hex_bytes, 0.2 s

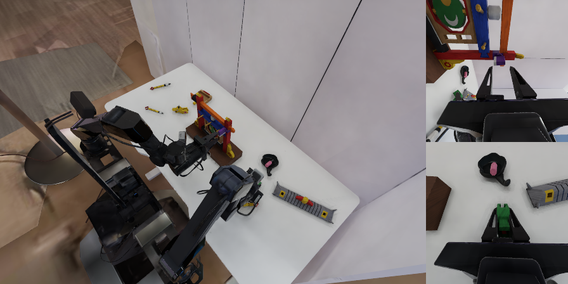R 179 873 390, 57 56 61, 73 1 -69, 22. L 8 690 496, 74 0 67, -1 -100 2, 39. Camera 900, 0 82 57, 100 0 0

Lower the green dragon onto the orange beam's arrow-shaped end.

8D97EB74D8197D6818FFF7EC8137FA8177D49AA97E
